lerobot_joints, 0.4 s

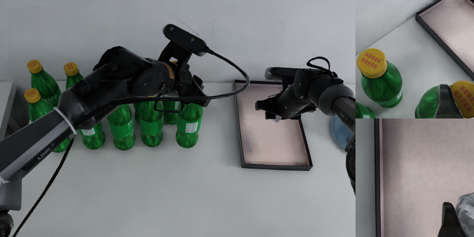R joints -2 114 -79 1 41 -1, 449 -318 76, 31 -2 -95, -5 -100 0, 33. L joints -41 111 -105 -2 43 0, 400 -76 253, 49 -50 -71, -68 -73 4, 27. Camera 2 -8 721, 56 -6 -83, -4 -100 5
{"right_j1.pos": -2.5, "right_j2.pos": 113.7, "right_j3.pos": -78.6, "right_j4.pos": 1.1, "right_j5.pos": 40.7, "right_j6.pos": -0.6, "right_grip.pos": 32, "left_j1.pos": -41.3, "left_j2.pos": 110.9, "left_j3.pos": -104.7, "left_j4.pos": -2.4, "left_j5.pos": 43.4, "left_j6.pos": 0.0, "left_grip.pos": 27}

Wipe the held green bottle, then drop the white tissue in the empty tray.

{"right_j1.pos": -2.6, "right_j2.pos": 118.8, "right_j3.pos": -73.9, "right_j4.pos": 1.8, "right_j5.pos": 30.9, "right_j6.pos": -1.5, "right_grip.pos": 27, "left_j1.pos": -40.6, "left_j2.pos": 111.0, "left_j3.pos": -98.4, "left_j4.pos": -1.5, "left_j5.pos": 36.9, "left_j6.pos": -0.2, "left_grip.pos": 0}
